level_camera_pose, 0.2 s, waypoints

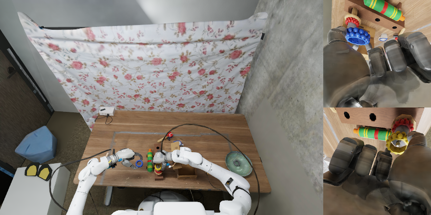R -11 1166 494, 8 100 6, 78 -3 -63, 46, tips -62 -136 236, -60 -193 236, -29 -144 135, -8 -146 131, 11 -151 124. L -152 1120 489, 45 88 -15, 34 -2 94, 48, tips -72 139 224, -74 199 225, -32 151 125, -12 153 123, 9 160 116. Camera 1332, 0 75 67, 100 0 0
R497792373508600506578497437046t500500500i500500500m500500500r500500500l500500500 L462780372545588485534498594048t500500500i500500500m500500500r500500500l500500500

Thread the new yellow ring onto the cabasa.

R498794373509599505577497437000 L462780372545588485534498594001
